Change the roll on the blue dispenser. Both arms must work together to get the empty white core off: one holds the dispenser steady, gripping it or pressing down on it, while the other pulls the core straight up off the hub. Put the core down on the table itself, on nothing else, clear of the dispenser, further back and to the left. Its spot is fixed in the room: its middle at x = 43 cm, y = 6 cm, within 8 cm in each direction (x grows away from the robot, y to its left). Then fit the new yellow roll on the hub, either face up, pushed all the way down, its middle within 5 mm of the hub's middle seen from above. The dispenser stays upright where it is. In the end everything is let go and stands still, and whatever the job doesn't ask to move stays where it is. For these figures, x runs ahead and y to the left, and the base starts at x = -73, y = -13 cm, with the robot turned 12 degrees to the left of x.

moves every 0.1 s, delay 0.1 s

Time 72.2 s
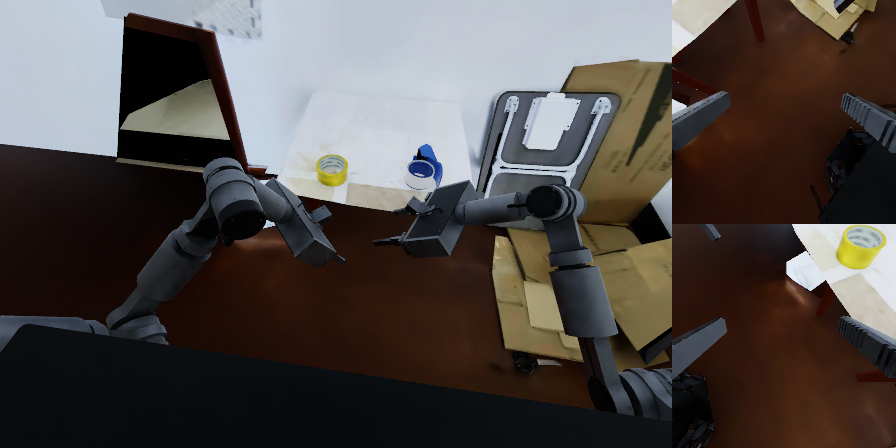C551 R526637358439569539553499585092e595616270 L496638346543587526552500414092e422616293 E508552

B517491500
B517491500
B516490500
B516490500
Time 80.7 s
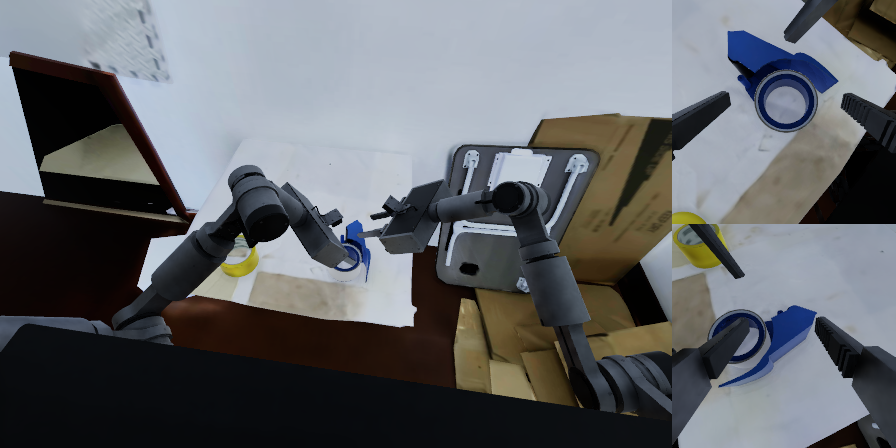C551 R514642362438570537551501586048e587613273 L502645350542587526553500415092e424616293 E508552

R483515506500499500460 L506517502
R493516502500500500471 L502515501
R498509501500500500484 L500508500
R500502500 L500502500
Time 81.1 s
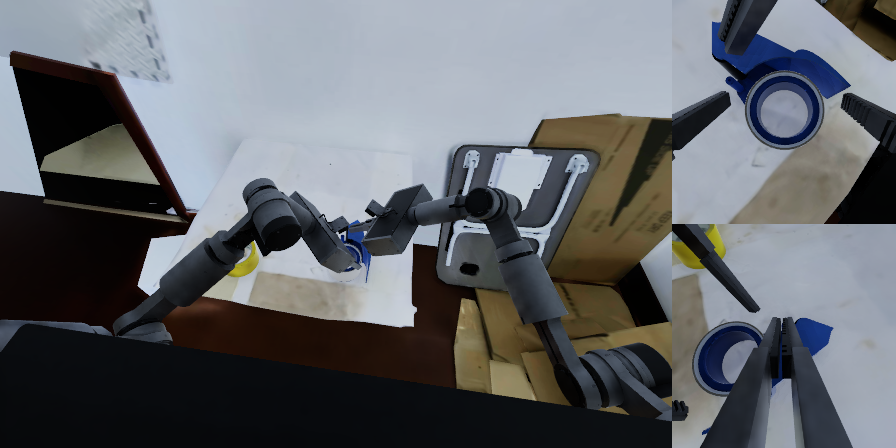C551 R507648364438570536551501586001e583612274 L505651351542587526553499415092e425617291 E508552

hold
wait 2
R500504501 L500505500
R500509502 L500509500
R500509501 L500512500
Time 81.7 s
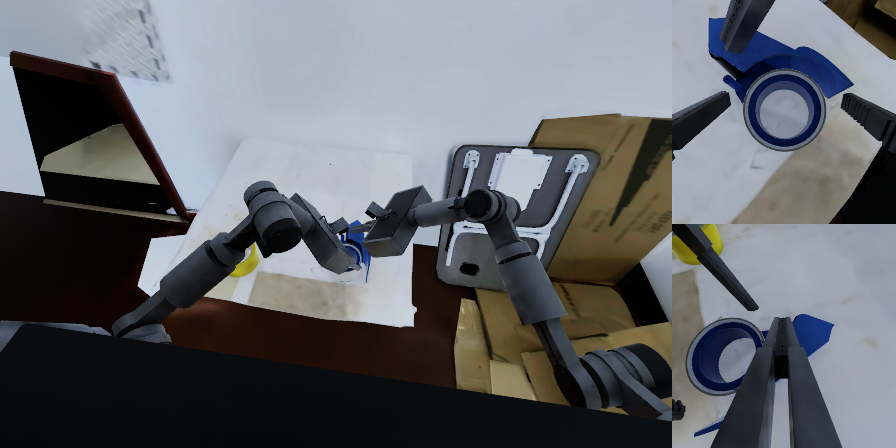C551 R508650365438570536551500586000e583612274 L505653351542587526553499415092e424618290 E508552

R500508501 L500513500
R500506500 L500514500
R502505499 L500514500
R503505498 L499513500
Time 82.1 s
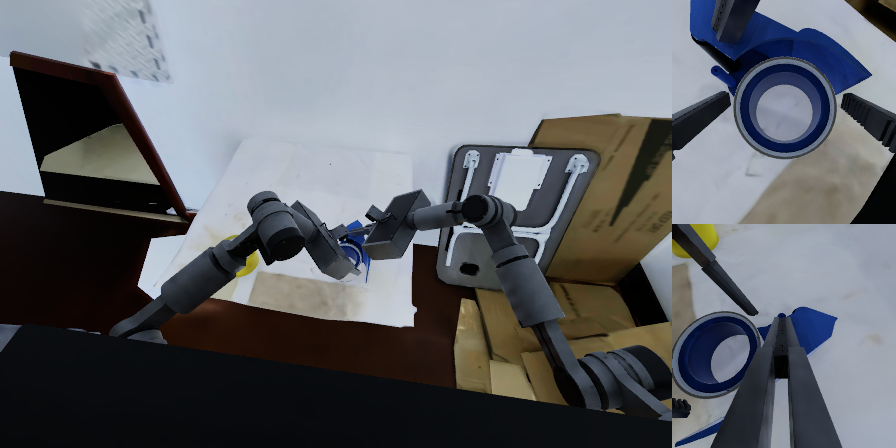C551 R508653365438570536551500586000e583613273 L505659351542587526553499415092e423619289 E508552

R503505498 L500512500
R503505498 L500507500
R503505498
R502503498 L500500500500500500473
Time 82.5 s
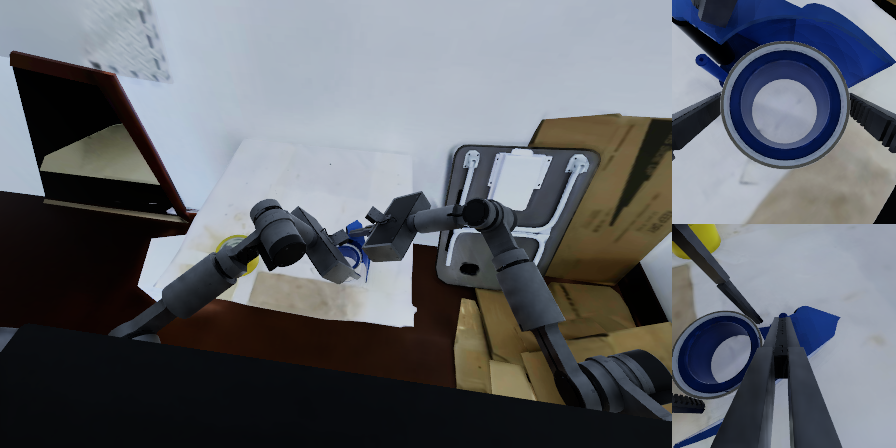C551 R508653365437568537550500586000e583614272 L505662351542587526553499415092e423620288 E508552

R502502499 L500500500500500500473
R502503499 L500499500500500500482
R501503499 L500499500500500500486
R501502499 L500500500500500500486
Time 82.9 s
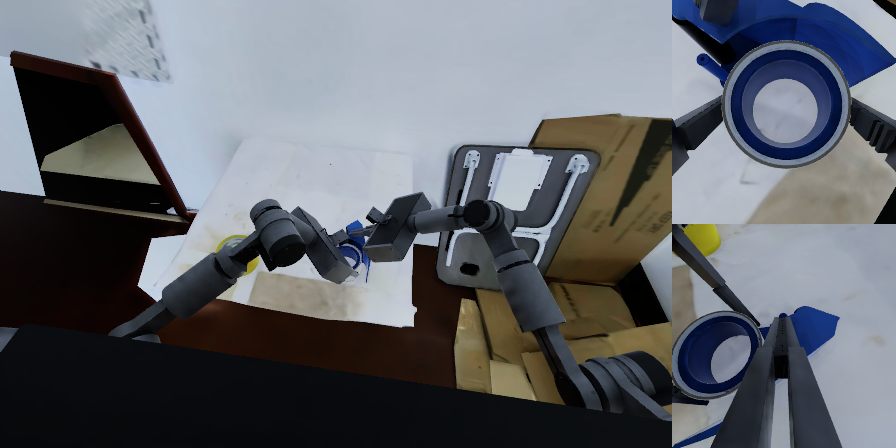C551 R508653365437568537550500586000e583614272 L505662351542587526553499415080e423620288 E508552

R501502499 L500500500500500500486
R502502499
R502502499
R502503499
R501502499
R501502499
R501503499
R502503499
R502502499
R501502499
R501502499
R502502499
R502503499
R501503499
R501502499
R502503499 L501498500
R503504499 L501496501
R502503499 L502494501
R502503499 L501494501
R502503499 L501494501
R502503499 L501494501
R502503499 L500493500
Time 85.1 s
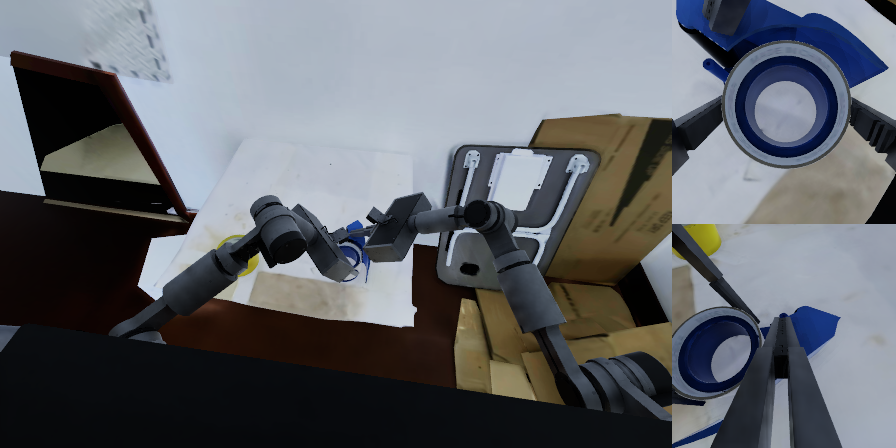C551 R508653365437568537551500586000e583614272 L505661351542587526553500415080e423619289 E508552

R502503499 L499492499
R501503499 L499488499
R501503499 L499484499
R502503499 L499481499
